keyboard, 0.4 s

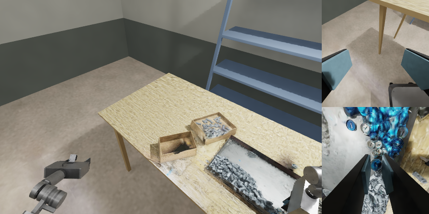R 522 723 188, 1 100 0, -67 1 -74, 17. L -417 745 395, -3 68 73, 100 5 0, 82. Base. Camera 795, 0 67 74, 100 0 0

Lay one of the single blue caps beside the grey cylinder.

R> a103 f3 s6 x17
